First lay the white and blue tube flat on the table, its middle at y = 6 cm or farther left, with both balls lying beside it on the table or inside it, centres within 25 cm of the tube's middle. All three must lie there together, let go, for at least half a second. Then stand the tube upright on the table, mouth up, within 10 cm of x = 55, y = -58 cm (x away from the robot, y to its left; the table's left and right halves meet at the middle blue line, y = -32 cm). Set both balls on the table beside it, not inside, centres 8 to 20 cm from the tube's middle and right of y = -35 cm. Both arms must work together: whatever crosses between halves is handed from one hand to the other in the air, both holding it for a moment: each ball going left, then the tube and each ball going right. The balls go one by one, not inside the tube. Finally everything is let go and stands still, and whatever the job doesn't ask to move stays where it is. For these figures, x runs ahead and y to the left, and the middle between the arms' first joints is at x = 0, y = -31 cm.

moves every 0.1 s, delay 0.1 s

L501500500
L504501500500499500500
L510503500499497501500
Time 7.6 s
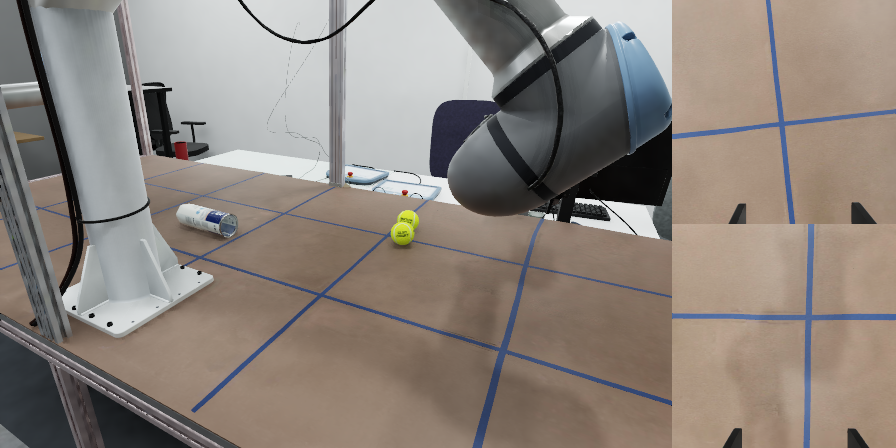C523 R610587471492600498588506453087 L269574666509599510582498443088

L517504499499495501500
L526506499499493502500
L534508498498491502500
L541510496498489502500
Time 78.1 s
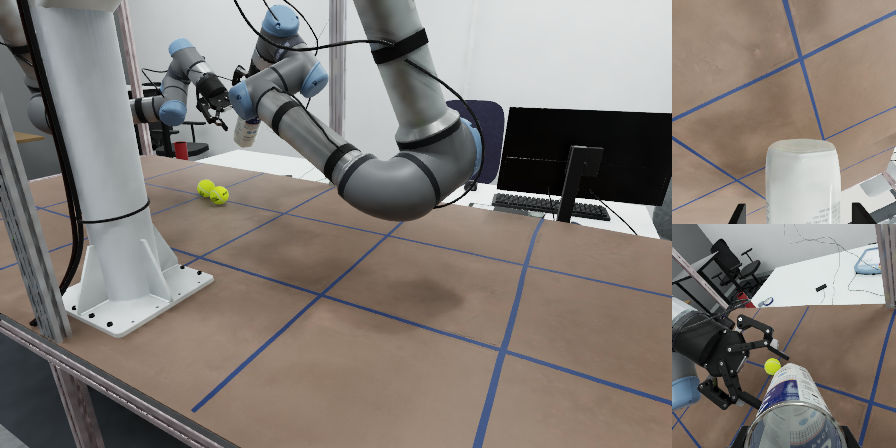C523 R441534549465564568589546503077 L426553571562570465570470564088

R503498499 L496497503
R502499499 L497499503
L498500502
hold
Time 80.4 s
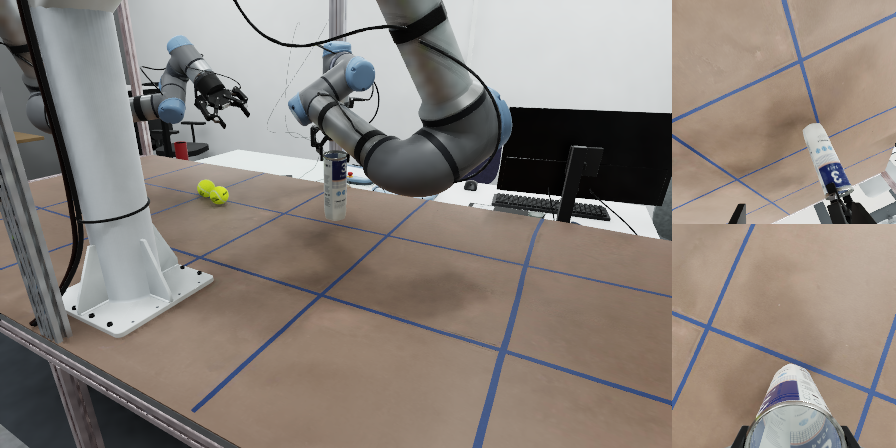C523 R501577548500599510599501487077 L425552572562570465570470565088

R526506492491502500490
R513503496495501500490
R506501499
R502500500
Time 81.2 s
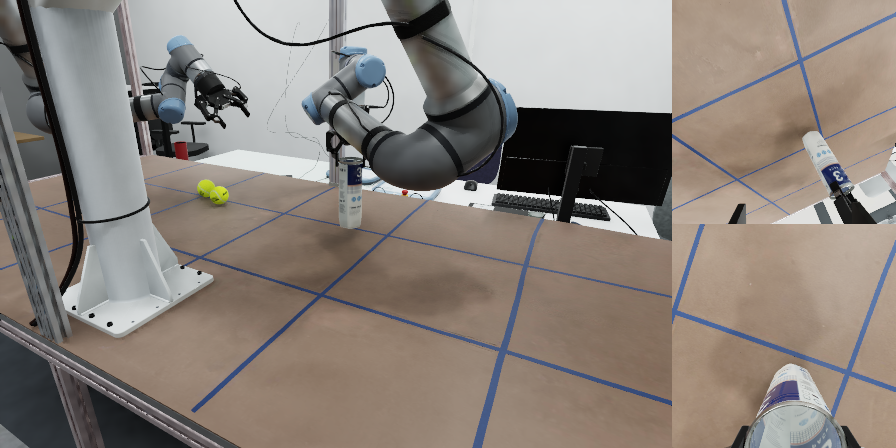C523 R510580545500600499599500484077 L425552572562570465570470565088

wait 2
L500503502501500501500
L500511508503500502500
L500524518507500504500
L499540529511501507500
L495557540516502511500
L488572549519504514500
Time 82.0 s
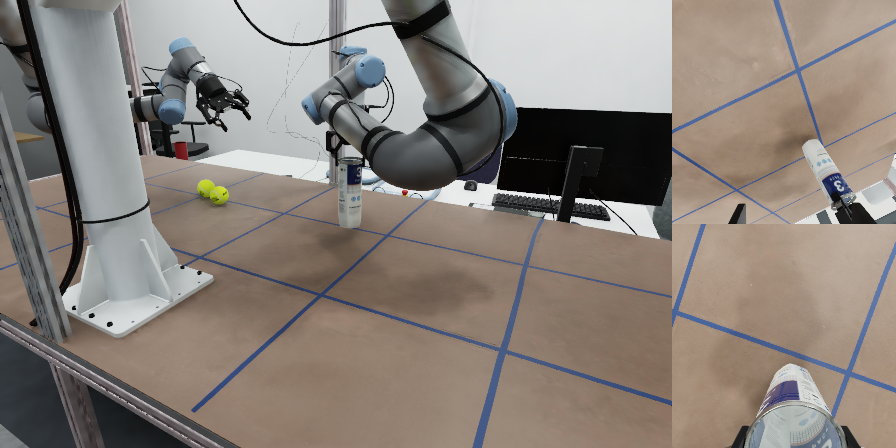C523 R510579545500600500599500484077 L425556576560574469571469563088

L479584556522506518500
L468593561524509522500
L457598562524512525500
L446598561523515528500
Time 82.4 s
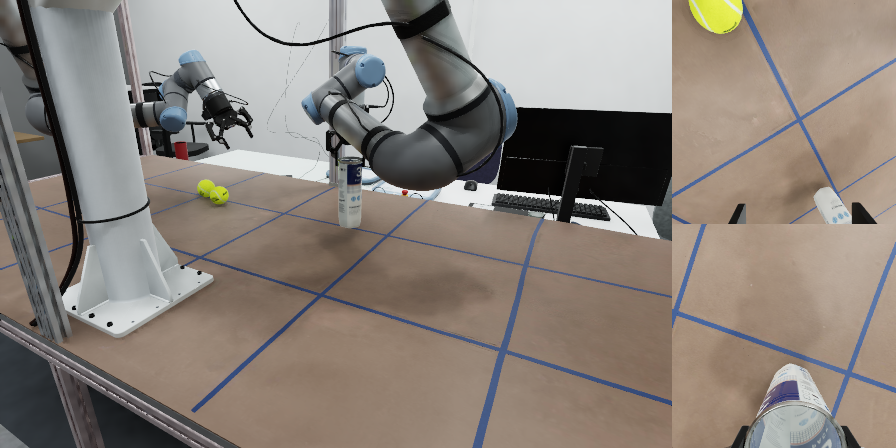C523 R510579546500600500599500484077 L421575589548585480578468554088

L437595558521517530500
L431588553518518531500
L429578546515518530500
L432565538511517528500
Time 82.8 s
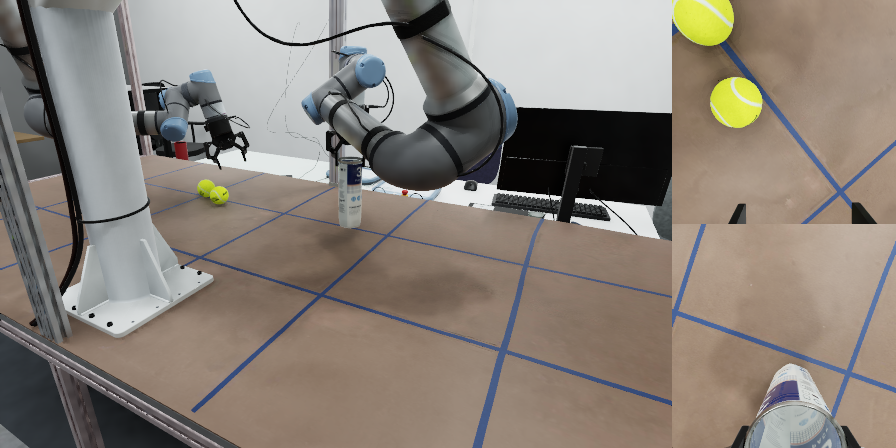C523 R510579545500600500599500484077 L408597603525597493590480538088

L441552530508515523500
L454537521505511518500
L469524513503507512500
L481514507502504507500
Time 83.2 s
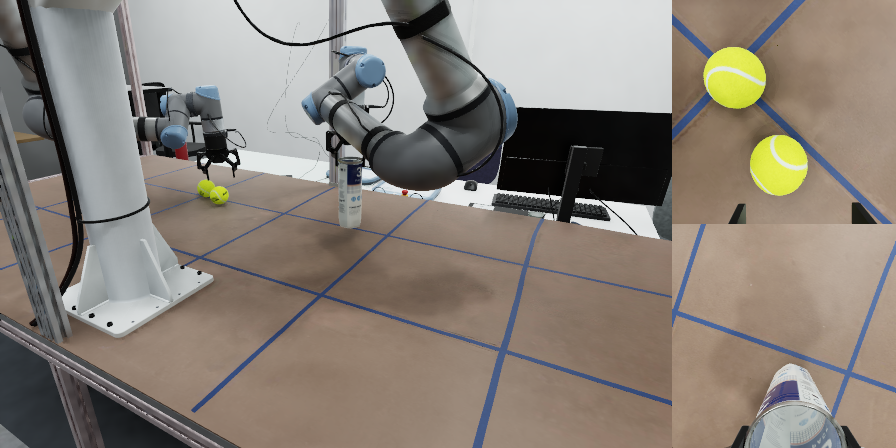C523 R510579545500600500599500484077 L394610611505600499597496525088

L489508504501502504500
L494505502
L496503501
L497502501
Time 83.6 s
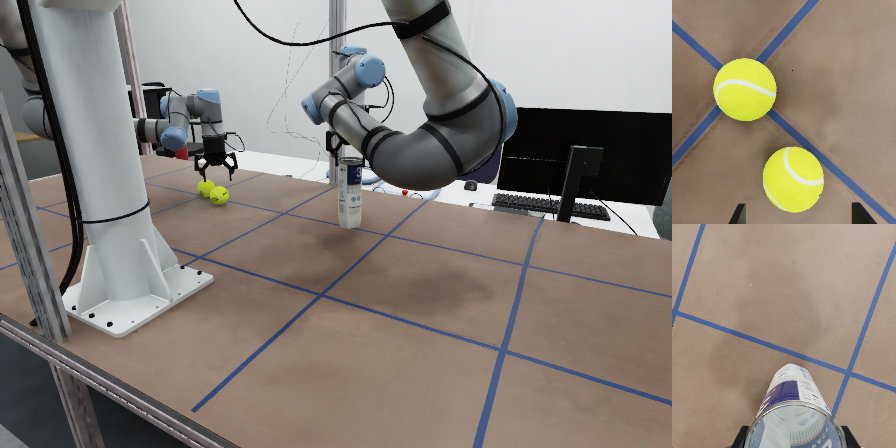C523 R510579545500600500599500484077 L391613612500600500598500522088

L498502500
hold
hold
hold
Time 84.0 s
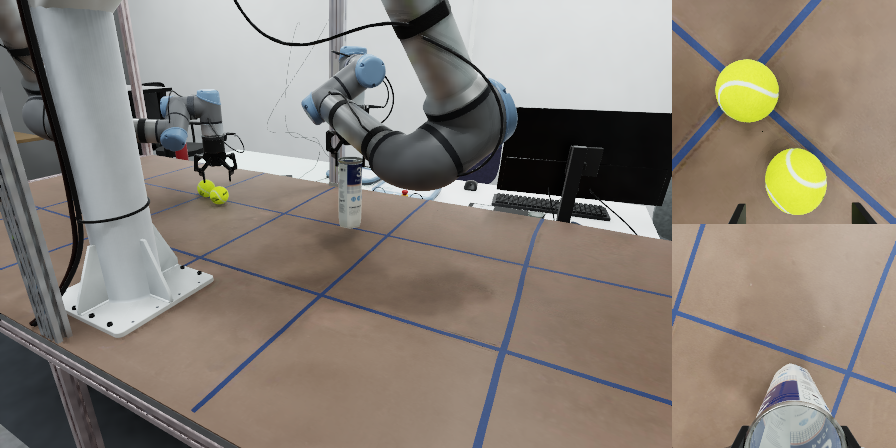C523 R510579545500600500599500484077 L390613612500600500598500522088

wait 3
R500502500 L501505502
R500504500 L501510504
R500506500 L501515505
R501508500 L501518505
R501508500 L501520505
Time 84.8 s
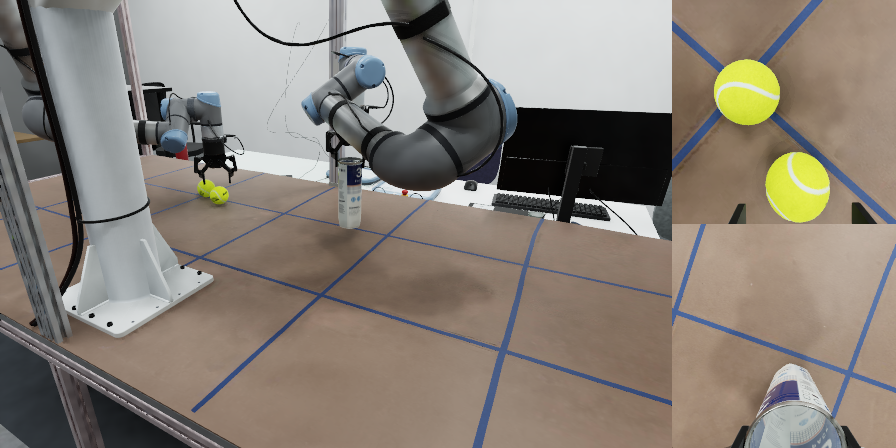C523 R510580545500600500599500484077 L390616613499600500597501522088

R501509500 L502521504
R501509500 L502522503
R500509500 L502522502
R500509500 L502522501
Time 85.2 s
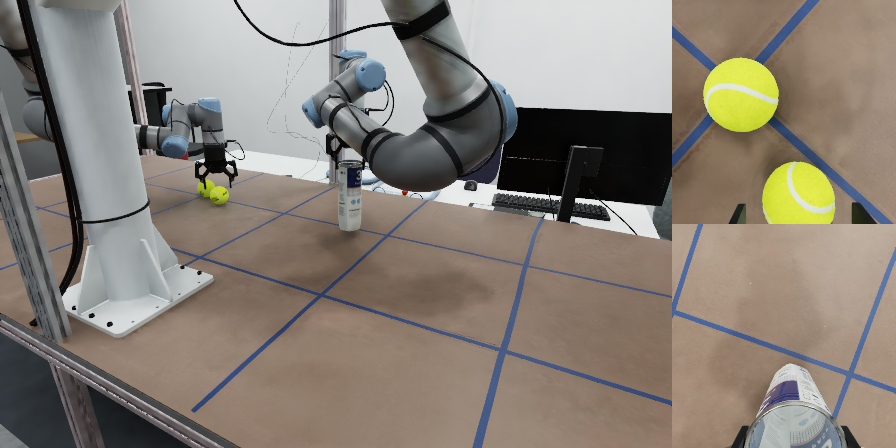C523 R510582545500600500599500484077 L390621614499600500597501522088

R500509500 L502522501
R501509500 L502520500
R501509500 L502518500
R501507500 L502514500
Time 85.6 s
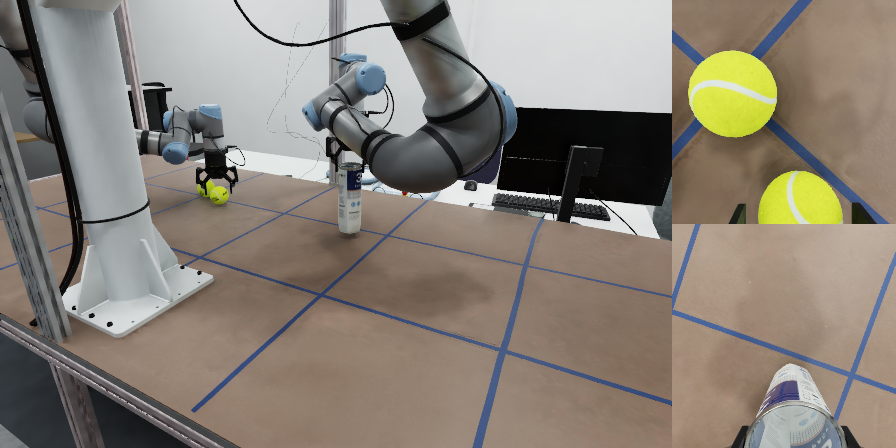C523 R510584545500600500599500484077 L390626614499600500597501522088

R500506500 L502510500
R500504500500501500514 L502506500500500499489
R500502500500501500511 L502503500500500499489
R501501500500500500511 L502500499500500500481
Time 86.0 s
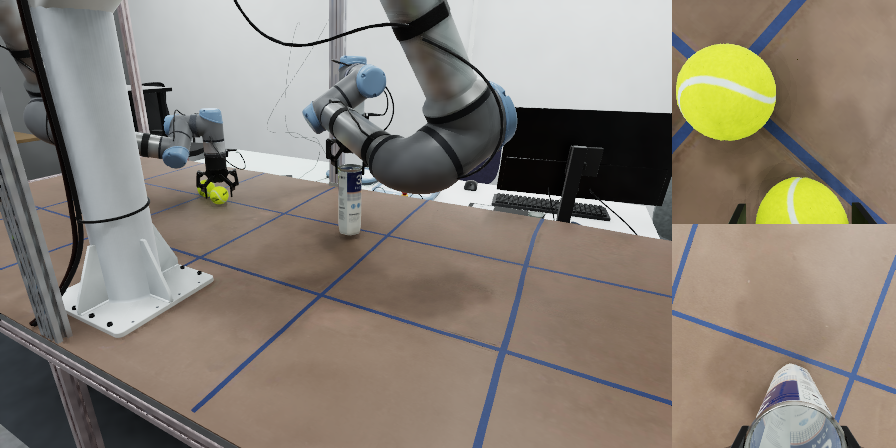C523 R510585546500600500599500484077 L390629615499600500597501522088

R501500500500500500511 L501499499500500500481
R501500500500500500510 L501499500500500500477
L501498500500500500483
R500499500 L502497500500501500460
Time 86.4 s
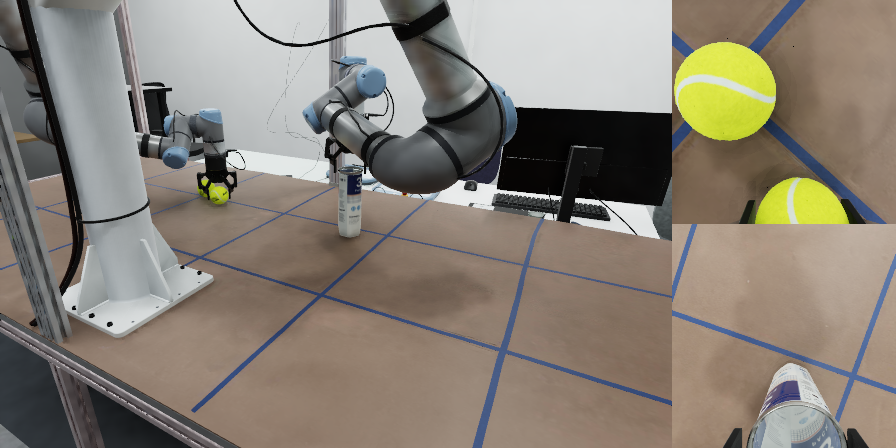C523 R510585546500600500599500484087 L390629614500600500597501523071

R500498500 L502497500500501500460
R500490500 L503486498499501498460
R500483500 L505475496499500497460
R500470500 L513456485495500491460
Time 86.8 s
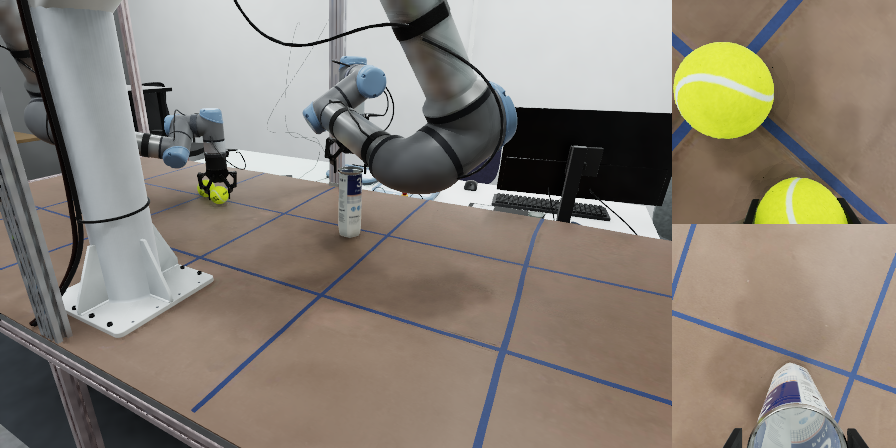C523 R510585545500600499599500484087 L390628614500600500598500522068

R499460501 L520442475492500486490
R490454502503498504500 L528432466489500481490
R481450503505497508500 L533425459487500477490
R481460502505497507500 L526441468490500481490
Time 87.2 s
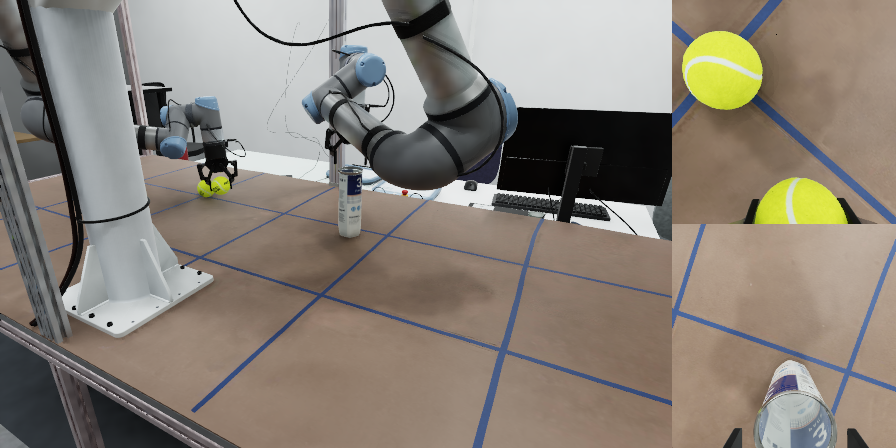C523 R509577545499600500599501484087 L395616609510599494597492522068

R470459503507495512500 L527439466489500480490
R461457504510494515500 L528437465489500480490
R452453505512492519500 L532431461488500478490
R446450505514491521500 L535425457487500476490
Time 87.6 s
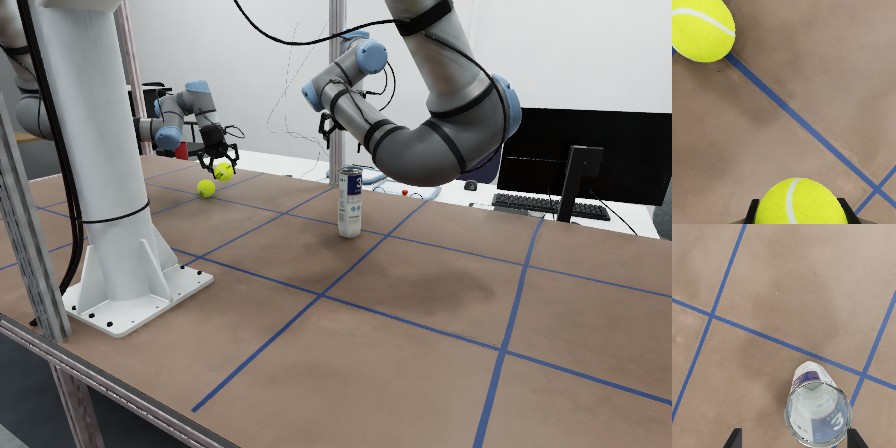C523 R503567546490599505599511488087 L403601600527595485594477524068

R458461503511493517500 L527441467489500481490
R456459503512493517500 L527439465489500480490
R454458503513493518500 L528437464488500479490
R449454503514492519500 L531430460487500477490
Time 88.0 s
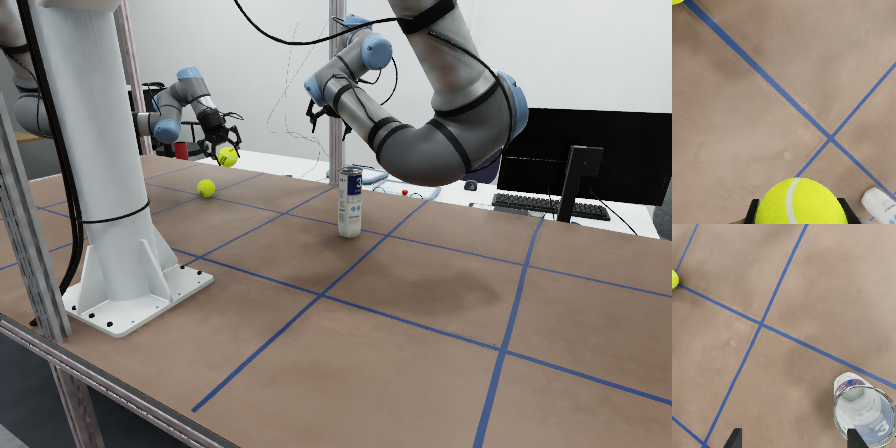C523 R491557547474595514596527497087 L410585590543587476589463527068

R444450503516492521500 L535424457486500476490
R457460502512493516500 L527439466490500481490
R455459502513493516500 L528438465489500480490
R454458502514493517500 L528436464489500480490
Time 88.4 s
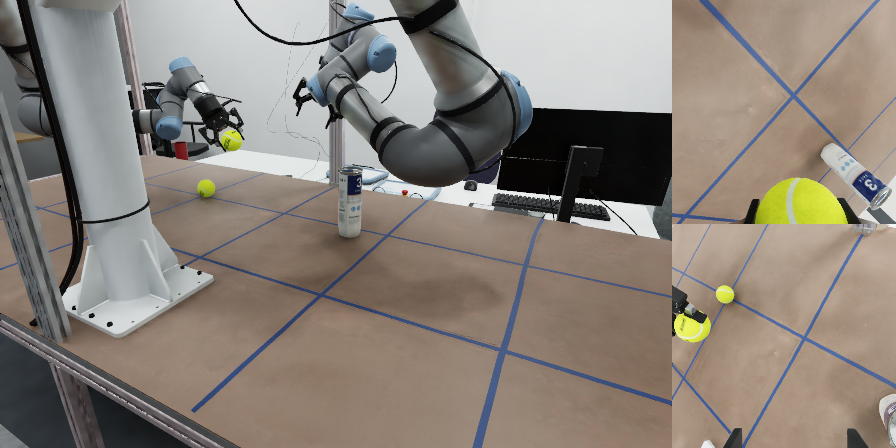C523 R479547548458588523591541507087 L418569581558574467581451532068

R450454503516493518500 L532430460488500477490
R445451503517493520500 L535425457487500476490
R456461502514494516500 L527441466489500481490
R454460501514494516500 L528440465489501480490
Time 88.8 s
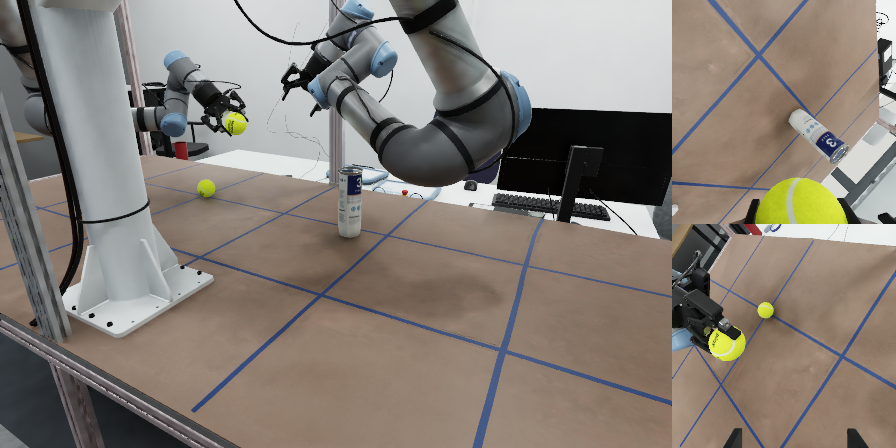C523 R468536550445577531583552517087 L426553572570559461571440537068

R453458502515494517500 L529437464488501480490
R448454503517494518500 L532431460487500477490
R443450503519494520500 L535425456486500476490
R455460502515495515500 L527441466489500481490
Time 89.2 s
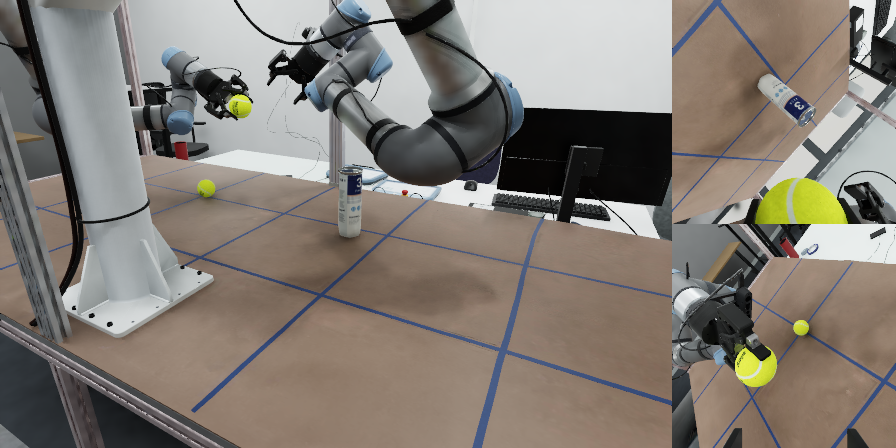C523 R457527550434565538575560529087 L433538563579542456560433543068

R461465501513496513500 L523449470491500483490
R467470501511497511500 L519457475492500486490
R476478501508498508500 L514469482494500490490
R483485501505499506500 L509480488496500493490
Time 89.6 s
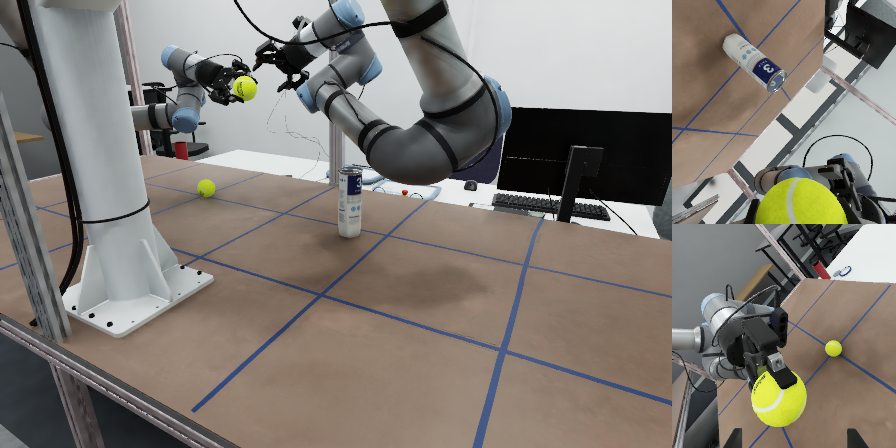C523 R447518551425551542566564539087 L439525555584526453550428549068

R490491501503499503500 L505489493498500496490
R494495500 L502494497
R496497500 L501497499
R497498500
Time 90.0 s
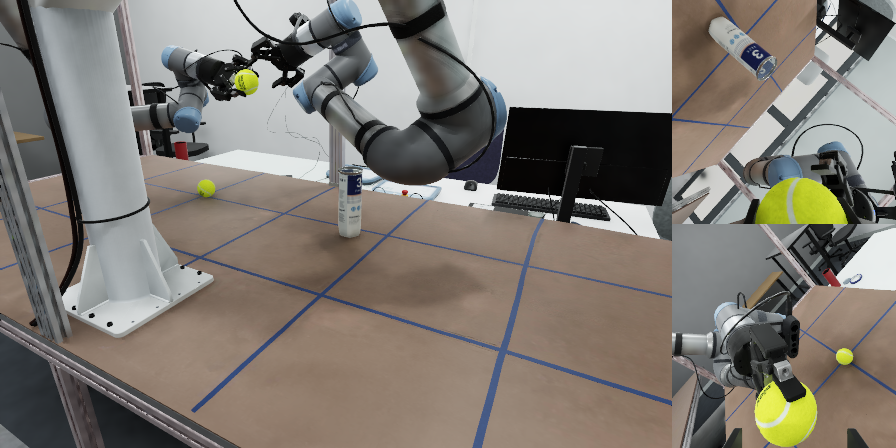C523 R444515551423547543564565541087 L441521553585521453546427551068

R498499500
hold
hold
hold
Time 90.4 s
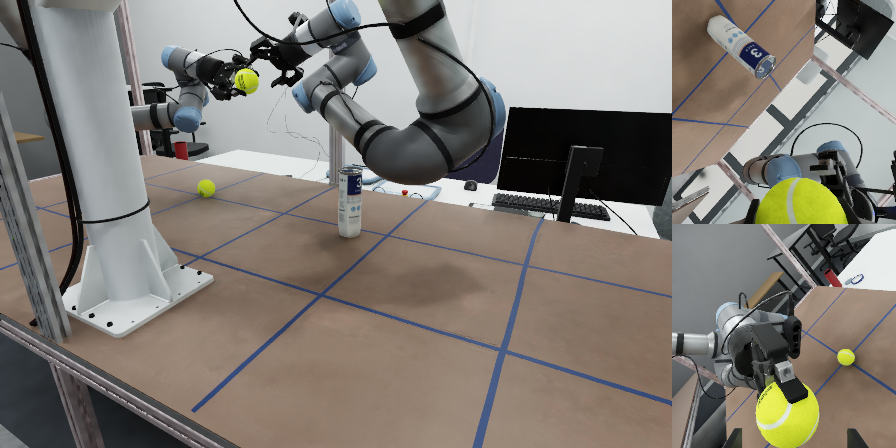C523 R444515551423547543563565542087 L441520552585521452546427551068

hold
R496501502 L504499498
R491502503 L508496496
R487504506 L511494494
R484505507 L514493492
R487505506 L511494494
R488505506 L511494494
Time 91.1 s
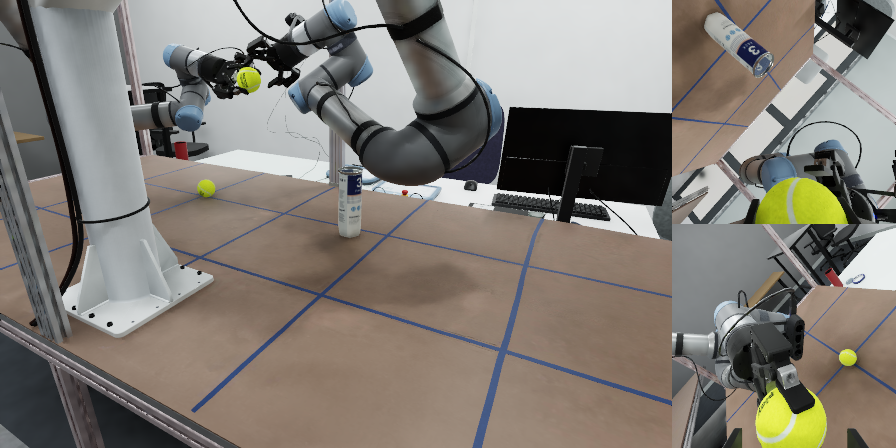C523 R441515552423547543563565542087 L443519551585521452546427551068

R489506506 L511494494
R491505505 L509495495
R493505504 L507496496
R496503503500500500489 L505498497
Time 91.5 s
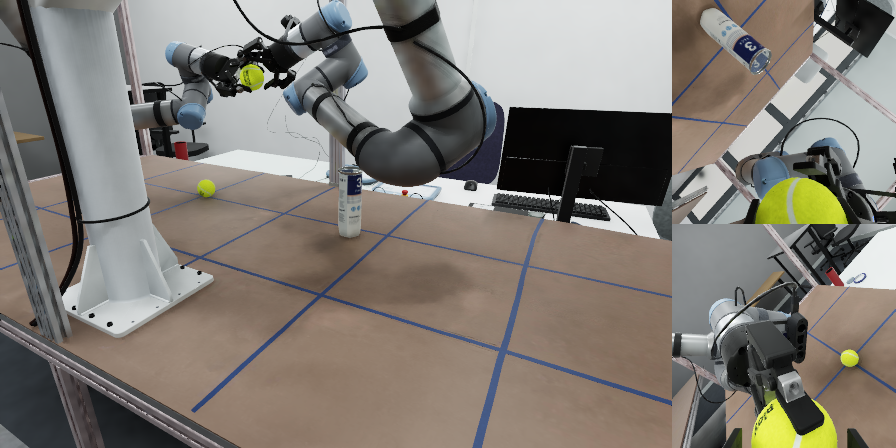C523 R438517553423547543563565542087 L446517550585521452546427551068

R498502502500500500489 L503499499
R499501501500500500481 L502500499
R500501501500500500481
R500500500500500500480
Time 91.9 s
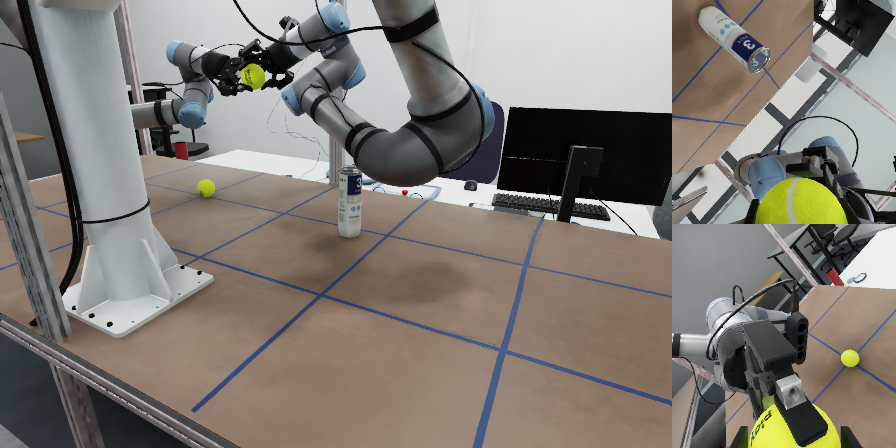C523 R437517554423547543563565542077 L447517549585521452546427551068

R500500500500500500483
R500500500500500500460 L500500500
R500499500500500500460
R500499500500500500460
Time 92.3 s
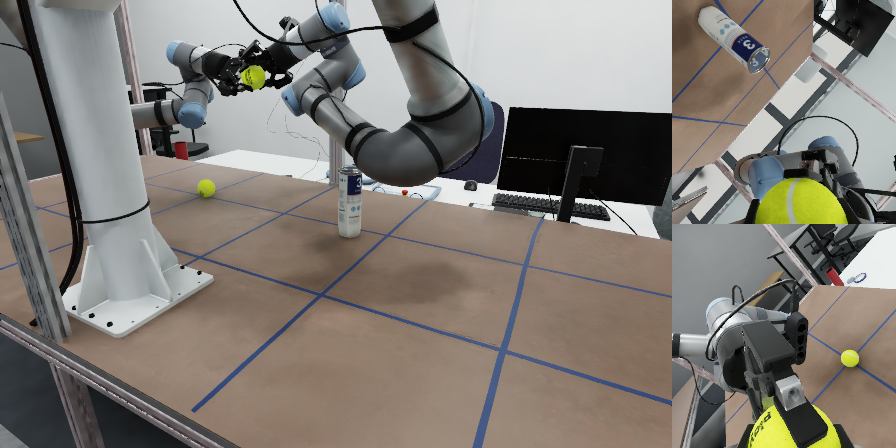C523 R437517554423547543563565542068 L447517549585521452546427551068

R500499500500500500460
L500499500500500500520
L500499500500500500520
L500499500500500500520
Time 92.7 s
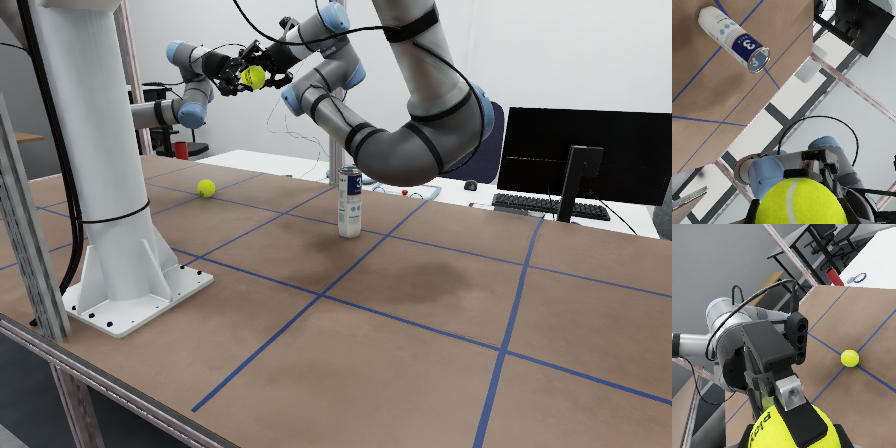C523 R437517554423547543563565542068 L447517549585521452546427551068

L500499500500500500520
R505495497 L495495503500500500520
R510492494 L490492506500500500507
R518486490 L483486510
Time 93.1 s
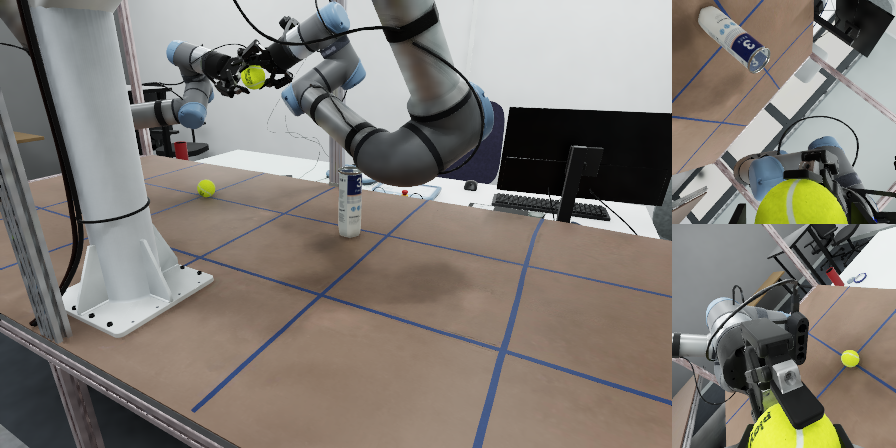C523 R437517554423547543563565542068 L447517549585521452546427551087

R524482487 L476482514
R521485489 L480485512
R516489492 L484489509
R510494495 L490494505
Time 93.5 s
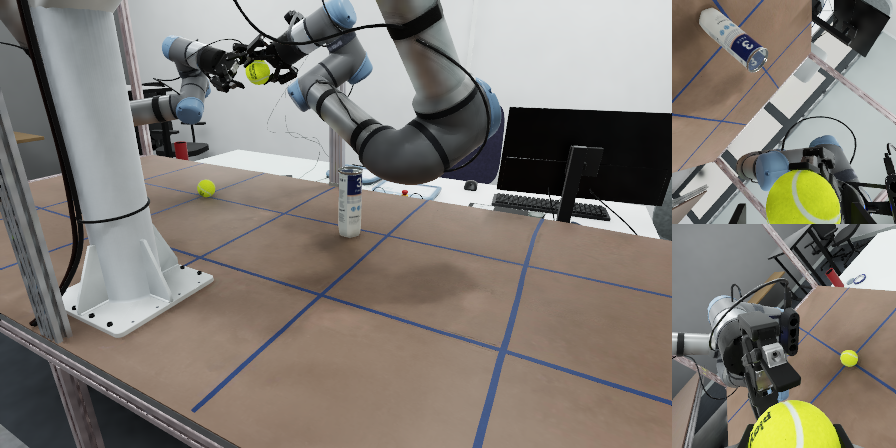C523 R441513552423547543563565542068 L443513552585521452546427551087

R506497497 L494497503
R503499498 L496499502
L498499502
L498500502
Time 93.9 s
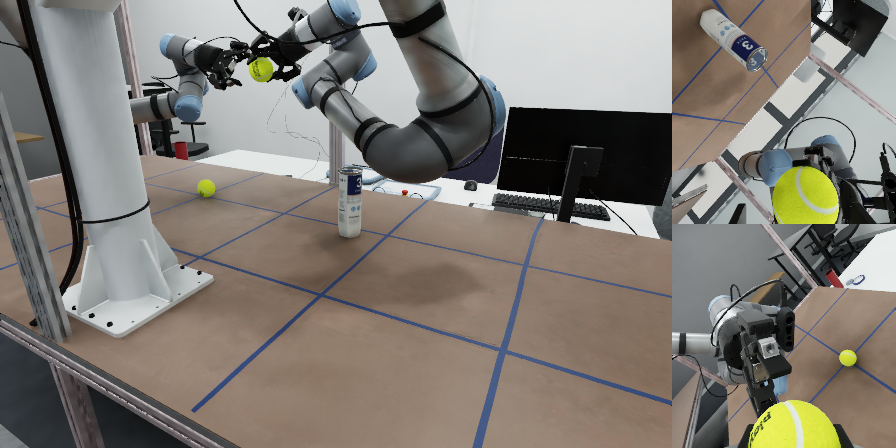C523 R444512550423547543563565542068 L441512552585521452546427551087

hold
R498501501
R498501501
R498501501
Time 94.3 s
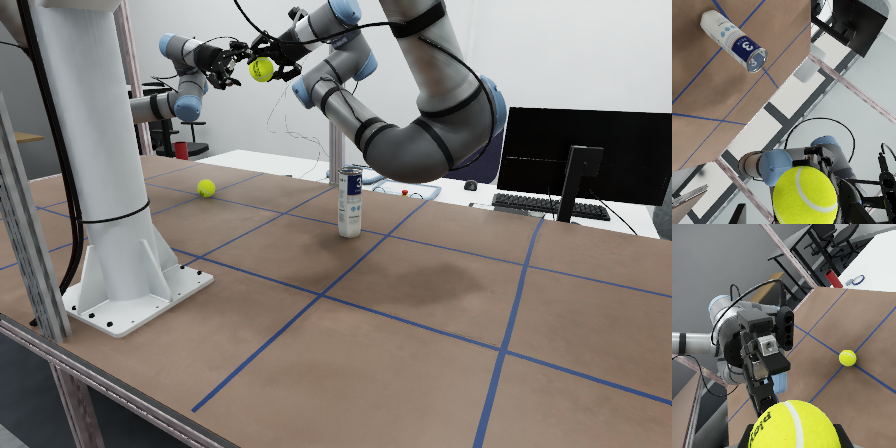C523 R444512550423547543563565542068 L441512553585521452546427551087

hold
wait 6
R502504504499501499490
R505515517498503497490
R510534535497506493490
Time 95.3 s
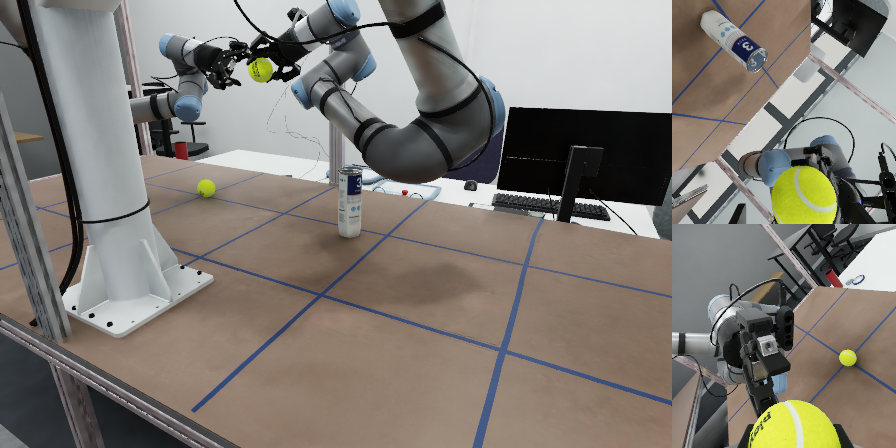C523 R443513551423547543563565541068 L441512553585521452546427551087

R517558556495509488490
R525585572492511482490
R535612583489512476490
R530594565491509479490
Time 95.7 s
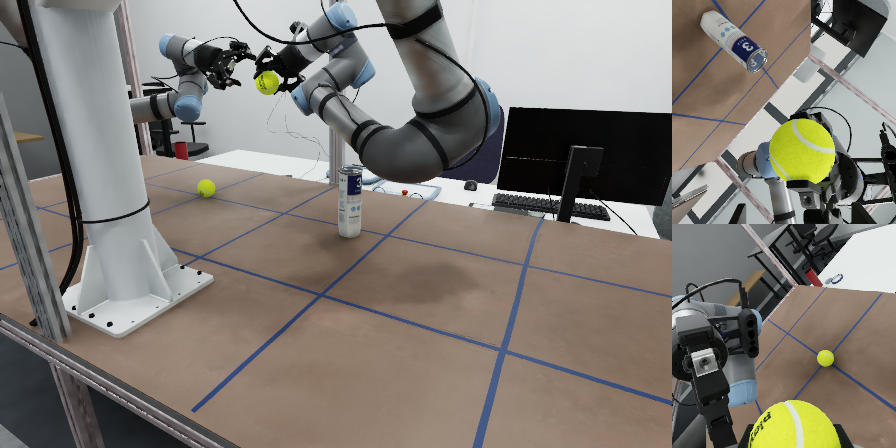C523 R447525563431556546572561534068 L441512553585521453546427551087

R538612563488508475490
R547629556485506471490
R539606542488504476490
R548623535484502471490
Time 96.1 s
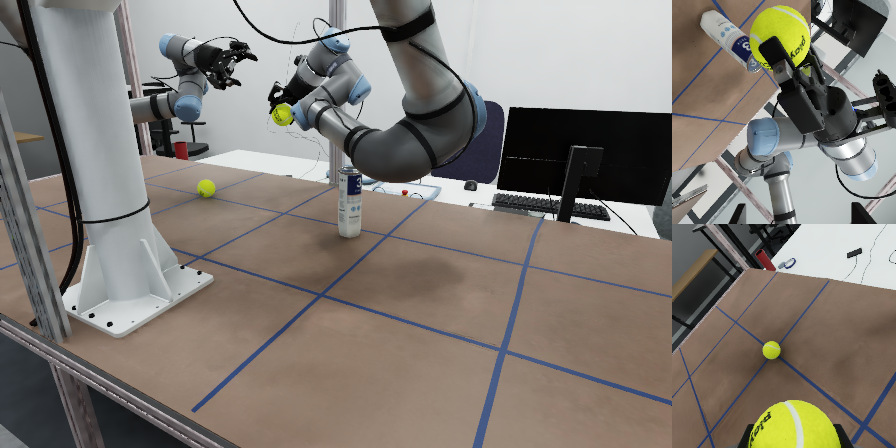C523 R456551579447573544585547523068 L441512553585521452546427551087

R556633522480500468490
R546608514483499474490
R553616502480497472490
R557616490477495472490
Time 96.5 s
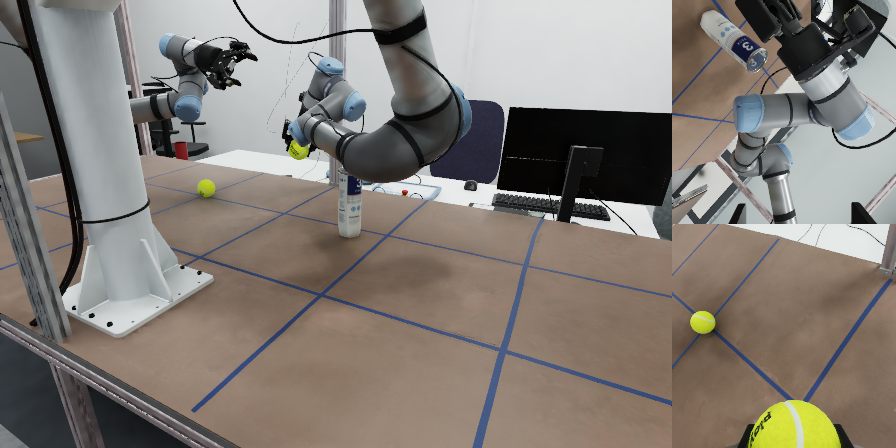C523 R468581586467588533594529517068 L441512553585521452546427551087

R545591488482495478490
R548590480480494477490
R545581474479493479490
R542572472480493481490
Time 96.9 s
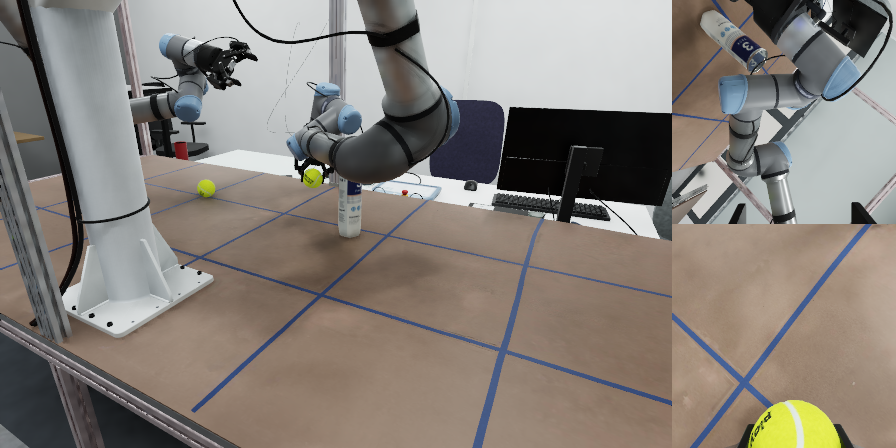C523 R480605584486597517598512517068 L441512553585521452546427551087

R534556474483494485490
R523537481488495490490
R514522488493497494490
R507511493496498497490
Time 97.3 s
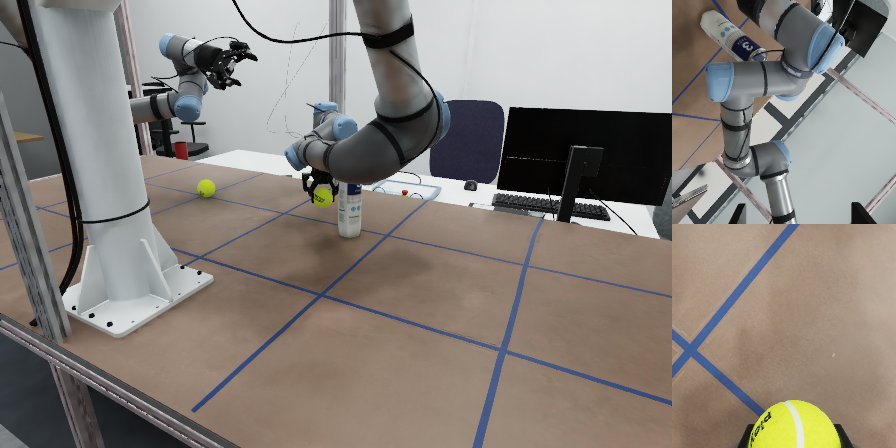C523 R488619578498600502598501521068 L441512553585521452546427551087

R503506497
R501503498
hold
hold
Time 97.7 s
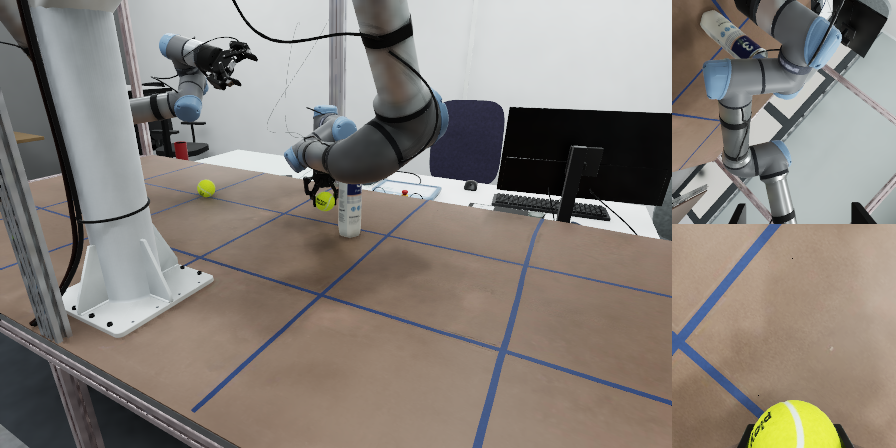C523 R490621577500600500598500522068 L441512553585521452546427551087

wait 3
L501502502
L503510509503498503500
L506523521506496506500
L509540536510492510500
L508558552514490514500
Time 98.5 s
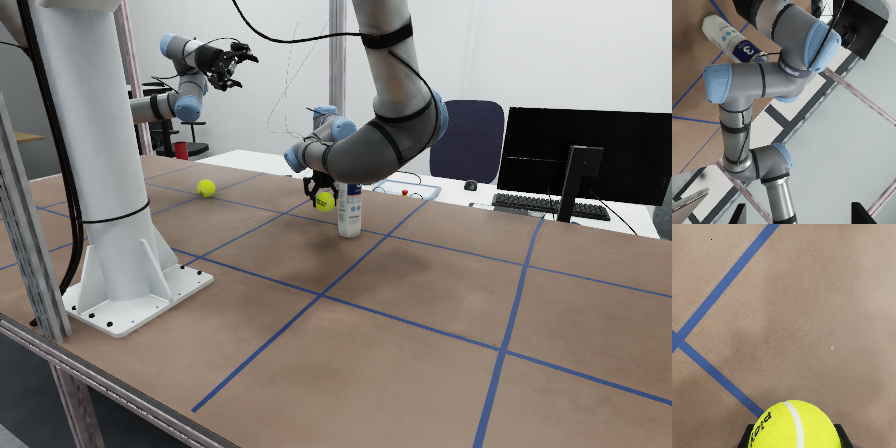C523 R490621577500600499597500522068 L441514554586523454547427550087

L505575567518488518500
L499591581522487523500
L489605593524487527500
L488584575519490522500
